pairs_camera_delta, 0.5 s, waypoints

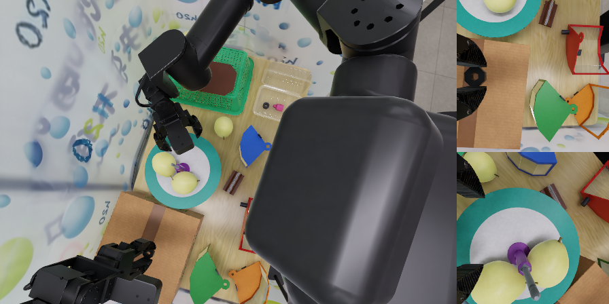R -143 -33 757, 7 41 91, -88 45 -13, 86. L -205 258 605, 20 20 96, -23 96 -15, 25. Camera 973, 0 -16 -99

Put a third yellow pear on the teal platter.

R: position x=+100 y=-76 z=+115 rotation rx=-8.6 ry=+9.2 rz=+30.9 grip=+1 | L: position x=+0 y=+0 z=+0 rotation rx=-0.1 ry=+0.0 rz=+0.1 grip=-25
